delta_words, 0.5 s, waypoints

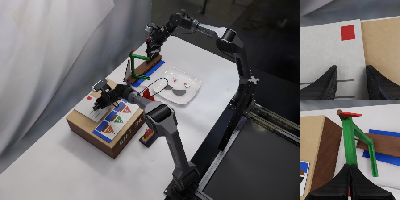R -10 908 1029, -63 77 -15, 36 45 82, 0. L -253 1020 775, -62 73 29, 58 17 80, 36. Camera 1158, 0 79 61, 100 0 0

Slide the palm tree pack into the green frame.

R right 0 tipaway 0 L left 19 down 3 near 26 tipnear 1 ccw 2 tipright 1 close 1
